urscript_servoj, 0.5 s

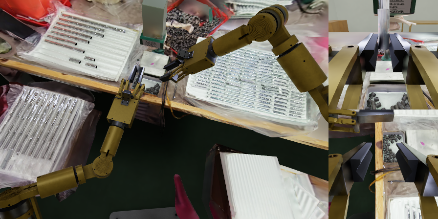R joints -5 63 29 -53 87 78 -32, 605 -110 207, 22 54 -81, 93 -36 1, 35. L joints 49 96 -18 -53 59 54 -104, 648 -11 164, 94 -33 -2, -33 -94 0, 15. Camera 151 -36 915, 40 -7 -91, -8 -100 5
servoj([-0.0874, 1.0914, 0.5013, -0.9174, 1.5183, 1.3628, -0.5666]) # right
rq_move(157) # right
servoj([0.8513, 1.6687, -0.3096, -0.9332, 1.0374, 0.9480, -1.8137]) # left
rq_move(212) # left

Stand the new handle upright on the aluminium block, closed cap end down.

servoj([-0.2445, 0.9808, 0.4604, -1.2437, 1.2797, 0.9776, -0.1634]) # right
rq_move(153) # right
rq_move(255) # left
